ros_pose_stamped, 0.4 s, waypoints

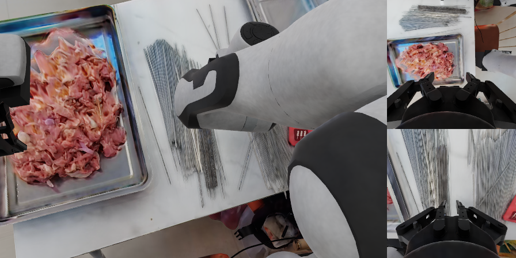R 392 -142 66, 0 13 -99, 0 -99 -13, 26. L 329 231 312, 0 -2 -100, -100 -3 0, 85. Camera 59 -33 845, 38 -5 -92, -13 -99 -1
right_pose: {position: {x: 0.3920, y: -0.1421, z: 0.0655}, orientation: {x: -0.998, y: 0.001, z: 0.002, w: 0.067}}
right_gripper: {position: 0.0261}
left_pose: {position: {x: 0.3286, y: 0.2306, z: 0.3121}, orientation: {x: 0.718, y: -0.696, z: 0.007, w: 0.007}}
left_gripper: {position: 0.0850}

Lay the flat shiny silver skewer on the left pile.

right_pose: {position: {x: 0.3955, y: -0.1063, z: 0.0352}, orientation: {x: -0.997, y: 0.002, z: 0.002, w: 0.078}}
